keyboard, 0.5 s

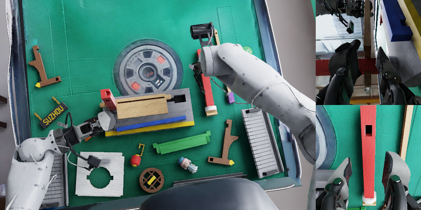R 156 1080 319, -3 97 23, 99 0 15, 47. L -141 1054 139, 92 4 39, -5 100 0, 22. Camera 1147, 0 98 17, 100 0 0

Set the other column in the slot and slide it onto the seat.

R> x1 L> d19 f1 w7 x2
